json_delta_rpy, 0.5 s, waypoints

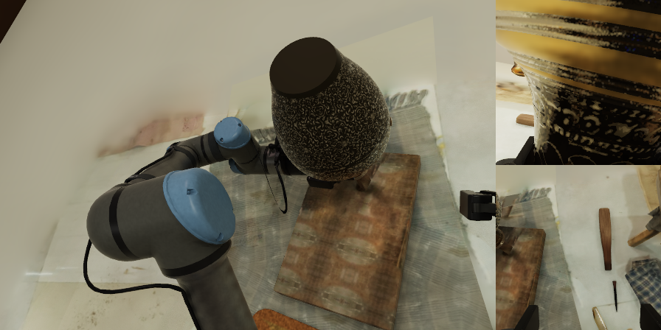R 378 -279 447, 47 0 -88, 0 -100 -1, 88. L 583 -7 156, -1 -100 3, -98 1 20, 87. Camera 153 -188 982, 40 45 -80, 21 -90 -39

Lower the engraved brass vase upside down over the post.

{"left": {"position": {"x": -1.0, "y": 0.3, "z": -5.8}, "rotation": {"roll": -0.1, "pitch": 0.2, "yaw": 0.0}, "grip": 0.55}}
